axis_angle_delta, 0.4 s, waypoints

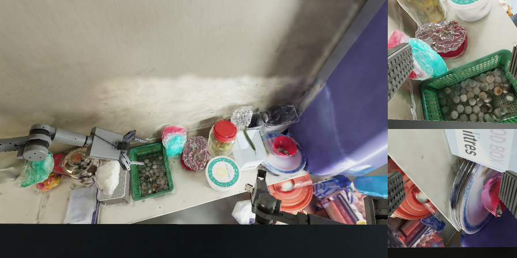R 355 -293 124, 64 -28 -71, 70 -16 70, 78. L 404 194 299, 18 -68 -71, -95 6 -30, 79. Base. Head 0 54. Camera 61 1 943, 58 0 -81, 0 -100 1

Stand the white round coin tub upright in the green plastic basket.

right position: 1.6 5.4 0.5; rotation: -0.23 -0.28 0.93 27.0; gripper: 8.0
left position: 0.0 0.0 0.0; gripper: 8.0
base: 0.0 0.0 0.0
head: 0.0 -0.1
